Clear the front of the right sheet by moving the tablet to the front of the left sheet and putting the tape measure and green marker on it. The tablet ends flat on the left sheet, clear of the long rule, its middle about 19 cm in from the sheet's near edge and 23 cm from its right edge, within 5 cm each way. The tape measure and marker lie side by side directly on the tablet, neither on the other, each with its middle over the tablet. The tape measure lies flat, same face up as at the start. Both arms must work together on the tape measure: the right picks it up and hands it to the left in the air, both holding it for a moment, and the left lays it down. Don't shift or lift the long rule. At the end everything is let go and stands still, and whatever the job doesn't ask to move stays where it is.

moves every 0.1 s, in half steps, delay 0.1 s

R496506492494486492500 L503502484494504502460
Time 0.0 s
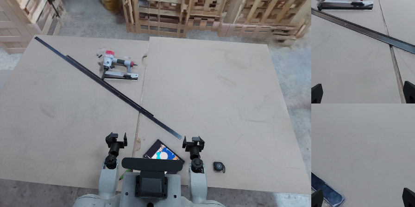C561 R558789350503537593600499497089e548779191 L436789356504536593600500495089e433779196

R493508488491474486500 L508506468486510505460
R497512482487466479500 L513508441476516509472
R505510482489472479500 L508510456482512509492
R497512478485460475500 L507508448480514509500
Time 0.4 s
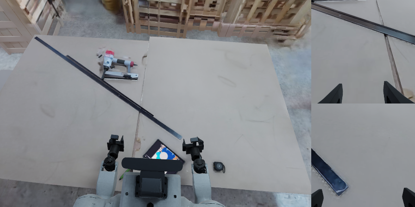C561 R556793347491544589599491514089e561778190 L437789349509544589599502489045e429777193

R491520470478446469500 L512514425471522511500
R486528461472434461500e700442534 L517510405465528516500
R490532454470424453500e727422555 L515514397461528520500
R485538449465414448500e744402582 L513516397461528520500
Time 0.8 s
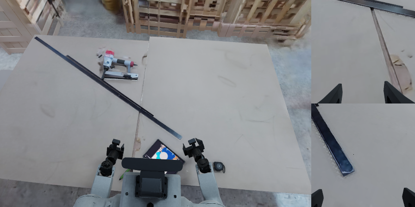C561 R555796343478554581591481538089e580773191 L440791335517562577597505475046e416771187

R485544441459402442500e758384611 L517510399463530516500
R487550433455392434500e763366643 L515512399463530518500
R492554428452384428500e763352675 L516518385455532520500e140320660
R498560420448374421500e752344702 L519524355441540525500e124288713
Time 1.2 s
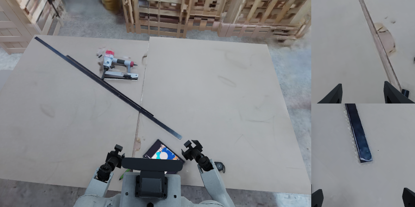C561 R550800337465565567574475563089e600766198 L442792322521574564592507462046e397763185

R506566412444366415500e731344723 L517528329431546531500e130268749
R517572405439360407500e702354738 L516532305422552536500e142252784
R533572402439356401500e668370742 L508536297420552540500e165246805
R547570406443362403500e634388730 L497538290418552542500e191248810
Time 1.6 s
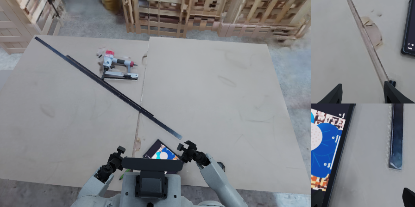C561 R541804331457578545543474586089e616759212 L447792318526577558589503455046e378756193

R562564413447374407500e604404705 L482538301422548544500e220254796
R570560416449382408500e580420690 L467540311428542546500e250262781
R576556422451388410500e559436677 L451540324434536545500e279270763
R581544440460406420500e547444648 L440538339440532545500e307284734
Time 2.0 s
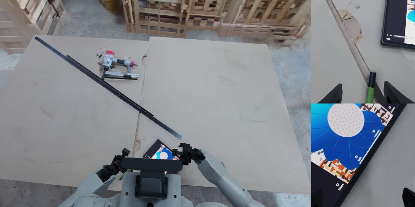C561 R537810324460589521507480598089e625754227 L454792311532582548584499446046e363749206

R582532456469424431500e538452622 L429536355446526545500e336302704
R577520472475442443500e531458597 L424532374452522542500e363322677
R567508487484458457500e524468573 L422528392460516540500e389344648
R550498503491474470500e514476549 L425522412468512536500e412368619
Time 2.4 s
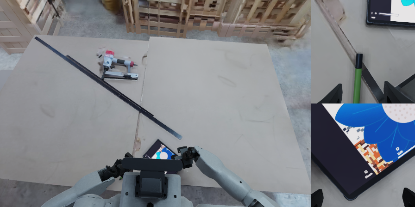C561 R542815316478598499474495597089e628750239 L455794302530589535580497440046e350738221

R525490517499490486500 L435516433475510529500e434394591
R505488522 L448510455483508523500e455422562
R497494510 L465504478493506514500e474450537
R494494506 L484498499500502506500
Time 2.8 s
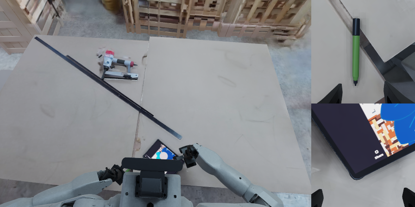C561 R548815317489599495467501594089e630748244 L447797292519596522577499436046e341726232

R494494506
R496494508
R496496506
R496498502
R498498502
hold
R490516506 L502520506502502498500
R481536511 L507538514504502496500
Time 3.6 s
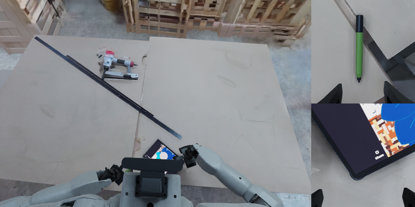C561 R548815317489599495467501594089e630748244 L446797292519596523576500436046e340724234

R482542509 L509570526510500492500
R486538501 L512588537513498489500e516534505
R498526500 L510590532512500491500e516536509
R502518500 L508582536512500493500
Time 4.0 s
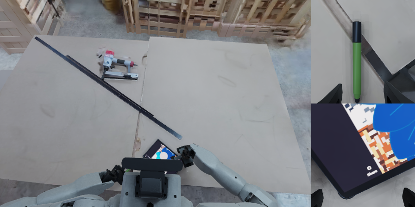C561 R545822319488599496467500594089e626752245 L449810294525593527576499435046e343729233

R502514500 L500562534510498498500
R500512498 L503548514
R500514496 L504532500
R500514496 L502520502e503504512
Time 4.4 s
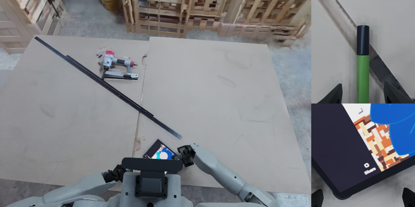C561 R546824320489599497467499594089e626752245 L450822299527591532576500435046e346735233

R498516496 L498514506e499500516
R498516494 L497510510
R498510494 L493508510
R498508494 L494506504
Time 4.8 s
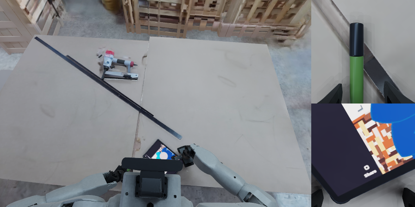C561 R546825320489599497467500594089e626753245 L451824298528591531576499435046e346736234

R498508494 L498502504
R498508494 L498500504
R498508496 L498502504
R498508496
R498508496
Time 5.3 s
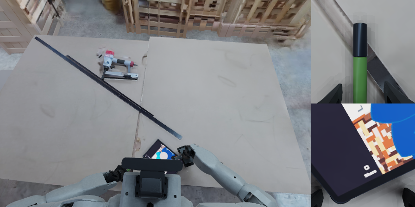C561 R546825320489599497467500594089e626753245 L450825299527591532576500435046e346736234

R498508494
R498508496
R498508496 L500500500500500500460
R498508496 L500500500500500500460
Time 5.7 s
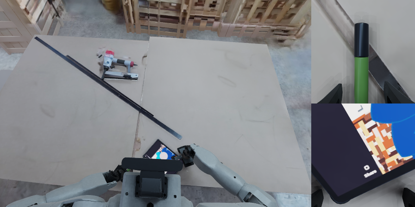C561 R546825320489599497467500594089e626753245 L450825299527591532576500435039e346736234

R498508496 L500500500500500500469
R498508496 L500500500500500500488
R498508496 L500500500500500500488
R498508496 L500500500500500500488
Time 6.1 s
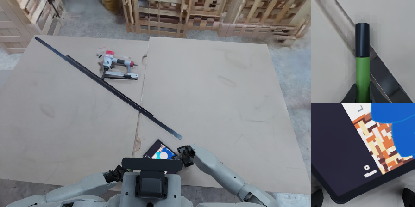C561 R546825320489599497467500594089e626753245 L450825299527591532576500435014e346735234

R498508496 L500472500
R498508496 L500444500
R498508496 L500426498
R498508496 L498426496
R498508496 L498460490
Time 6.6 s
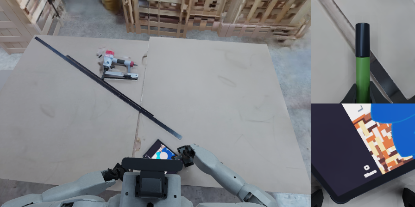C561 R546825320489599497467500594089e626753245 L450814301527590534577501436014e344732236

R498508494 L500488492
R498508496 L500502494
R498508496 L502504494
R498508496 L502502494
R498508496 L502502494e498496506
R498508496 L500502496
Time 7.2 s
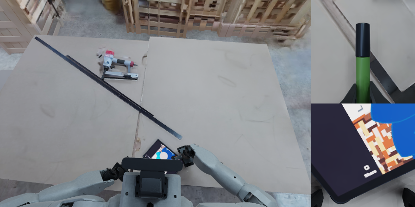C561 R546825320489599497467500594089e626753245 L450811300527590533576501435014e342728237

R498508496
R498508494 L497494512
R498508496 L498498504
R498508496
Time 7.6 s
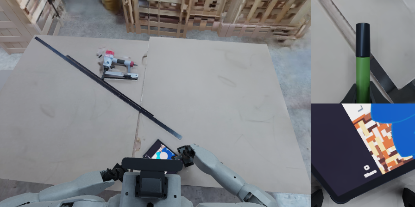C561 R546825320489599497467500594089e626753245 L450811299528591532576500435014e342728237

R498508496
R494496494 L486500503
R490484493496500500500 L468500510
R479488489 L445500517
